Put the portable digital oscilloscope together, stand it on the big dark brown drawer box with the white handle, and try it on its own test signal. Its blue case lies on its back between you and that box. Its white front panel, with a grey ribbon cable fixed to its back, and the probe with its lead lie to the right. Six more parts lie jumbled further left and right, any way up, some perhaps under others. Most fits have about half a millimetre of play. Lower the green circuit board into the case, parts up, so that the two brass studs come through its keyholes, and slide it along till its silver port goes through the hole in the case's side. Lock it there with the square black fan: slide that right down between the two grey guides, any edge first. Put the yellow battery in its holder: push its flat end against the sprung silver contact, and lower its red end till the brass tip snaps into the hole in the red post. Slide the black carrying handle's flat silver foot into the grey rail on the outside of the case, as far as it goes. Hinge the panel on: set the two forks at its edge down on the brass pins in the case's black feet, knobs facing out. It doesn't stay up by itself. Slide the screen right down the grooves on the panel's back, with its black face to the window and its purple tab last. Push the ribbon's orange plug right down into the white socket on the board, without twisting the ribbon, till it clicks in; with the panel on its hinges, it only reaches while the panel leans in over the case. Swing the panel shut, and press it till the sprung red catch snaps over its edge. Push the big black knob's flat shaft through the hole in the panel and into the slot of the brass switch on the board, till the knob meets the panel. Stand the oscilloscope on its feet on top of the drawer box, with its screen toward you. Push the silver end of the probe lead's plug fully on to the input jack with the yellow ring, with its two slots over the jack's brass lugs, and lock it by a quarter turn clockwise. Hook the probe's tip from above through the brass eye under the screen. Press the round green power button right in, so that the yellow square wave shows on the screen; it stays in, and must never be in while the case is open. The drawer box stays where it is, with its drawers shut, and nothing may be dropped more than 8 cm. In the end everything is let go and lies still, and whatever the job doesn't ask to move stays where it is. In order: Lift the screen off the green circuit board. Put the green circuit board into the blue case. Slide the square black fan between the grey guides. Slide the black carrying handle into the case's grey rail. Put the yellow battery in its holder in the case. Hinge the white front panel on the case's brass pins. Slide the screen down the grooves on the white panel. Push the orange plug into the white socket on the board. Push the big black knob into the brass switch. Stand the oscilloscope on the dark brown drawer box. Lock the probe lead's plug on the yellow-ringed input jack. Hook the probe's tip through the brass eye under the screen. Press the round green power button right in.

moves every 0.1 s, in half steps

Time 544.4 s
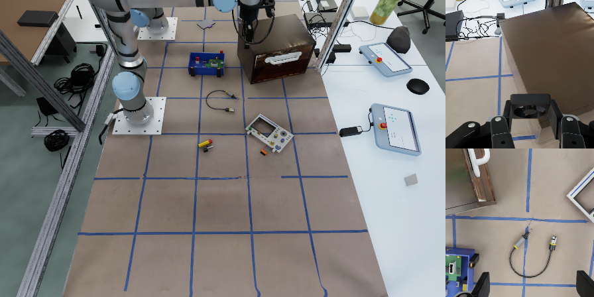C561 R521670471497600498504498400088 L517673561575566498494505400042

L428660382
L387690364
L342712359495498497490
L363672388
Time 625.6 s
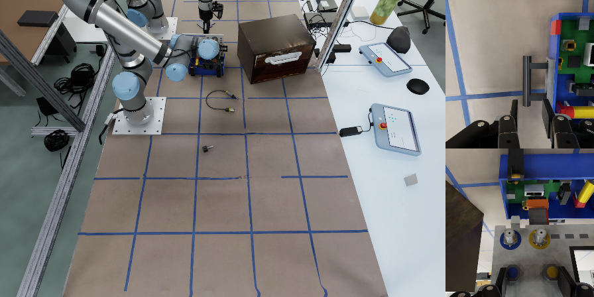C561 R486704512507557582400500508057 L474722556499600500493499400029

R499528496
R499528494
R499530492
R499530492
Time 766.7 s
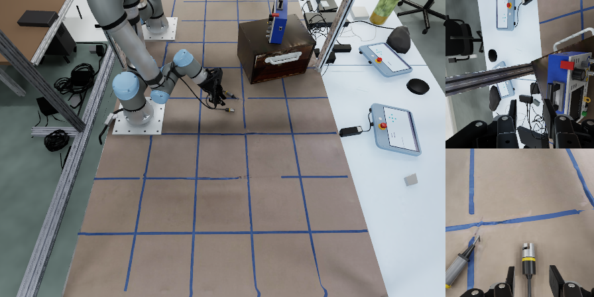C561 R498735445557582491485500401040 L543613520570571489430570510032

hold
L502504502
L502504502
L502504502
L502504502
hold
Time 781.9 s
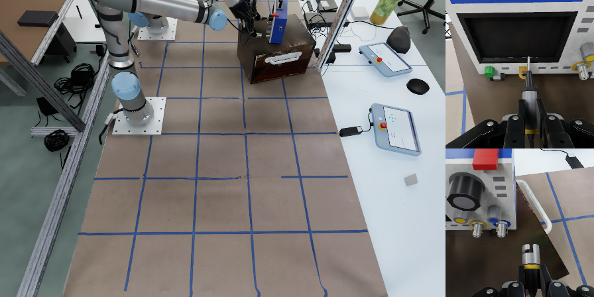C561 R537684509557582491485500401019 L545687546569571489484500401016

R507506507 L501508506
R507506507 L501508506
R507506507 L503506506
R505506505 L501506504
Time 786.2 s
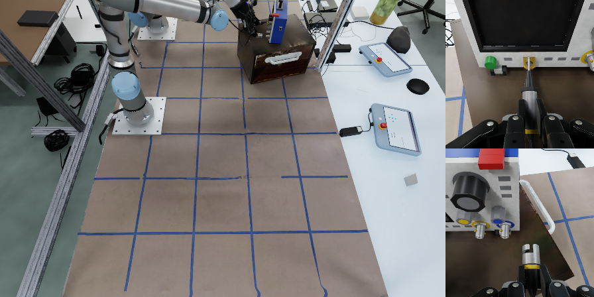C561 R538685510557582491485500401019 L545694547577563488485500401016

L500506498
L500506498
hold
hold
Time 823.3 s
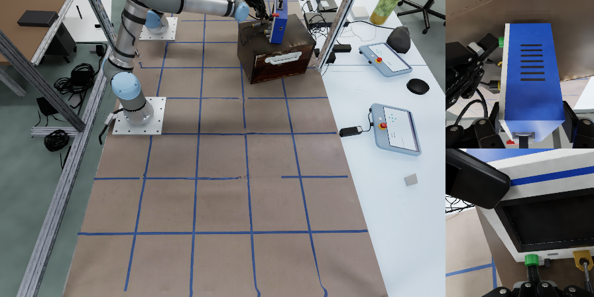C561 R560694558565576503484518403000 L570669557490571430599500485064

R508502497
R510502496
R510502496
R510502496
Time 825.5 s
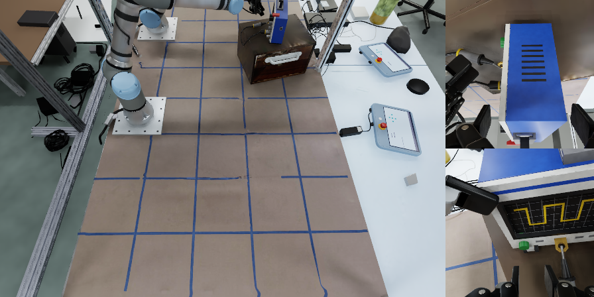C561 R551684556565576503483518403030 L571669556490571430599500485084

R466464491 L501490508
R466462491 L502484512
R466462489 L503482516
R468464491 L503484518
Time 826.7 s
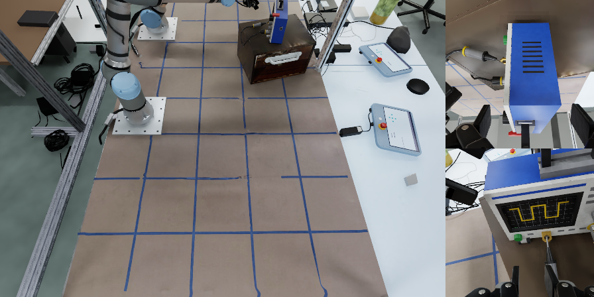C561 R542675554565576503483518403030 L571664560490571430599499485084

R496494499 L504492514
R496496499 L502492514
L502492514
L502492512
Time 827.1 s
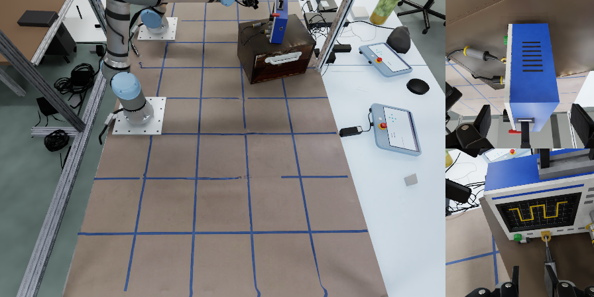C561 R542674553565576503483518403030 L571663562490571430599499485084

L504494512
L504494510
L504494510
L504496510
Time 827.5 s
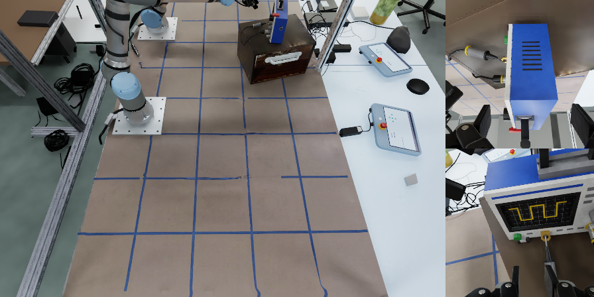C561 R541674553565576503483518403030 L571662563490571430599499485084

L502496510
L502496510
L501496508
L503498508
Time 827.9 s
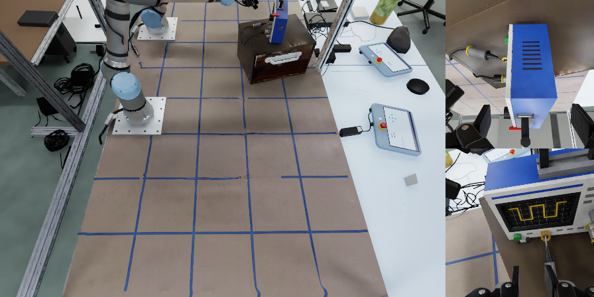C561 R541674553565576503483518403030 L571661564490571430599499485084

L503498508
L503498508
L503498508
L501496508
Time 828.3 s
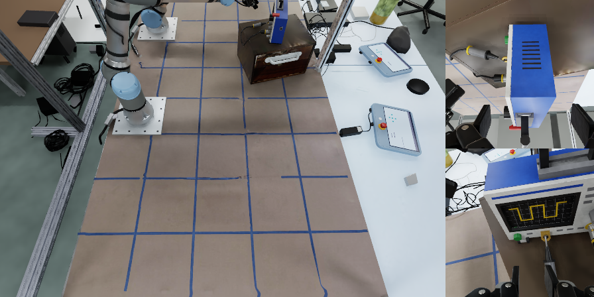C561 R541674553565576503483518403030 L572661564490571430599499485084

L501498508
L501498506
L503500506
L503502504
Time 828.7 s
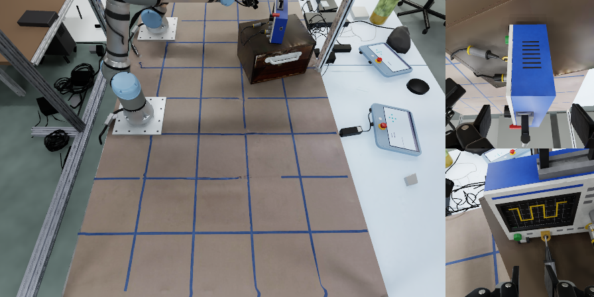C561 R541674553565576503483518403030 L572660565490571430599499485084

L503502504
L503502504
hold
hold
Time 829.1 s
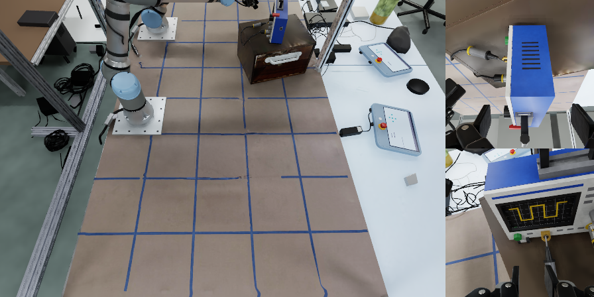C561 R541674553565576503483518403030 L572660565490571430599500485084

hold
hold
hold
hold
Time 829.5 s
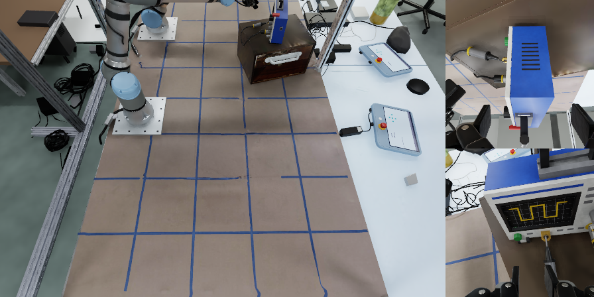C561 R541674553565576503483518403030 L572660565490571430599500485084

hold
hold
hold
hold
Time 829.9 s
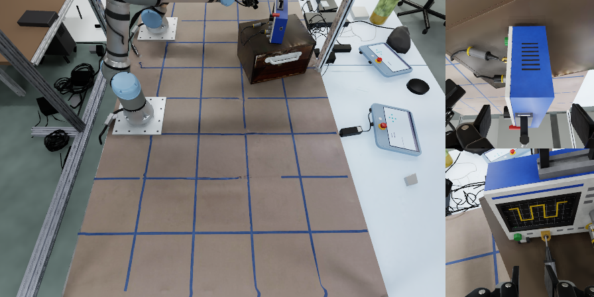C561 R541674553565576503483518403030 L572660565490571430599500485084

hold
hold
hold
hold
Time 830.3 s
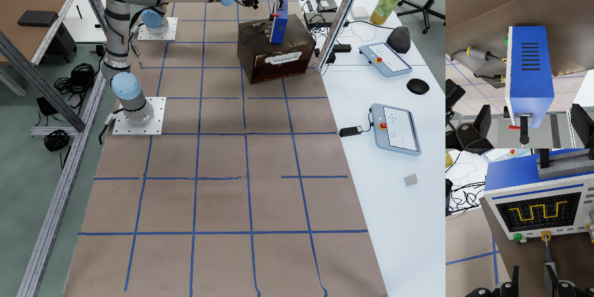C561 R541674553565576503483518403030 L572660565490571430599500485084

done
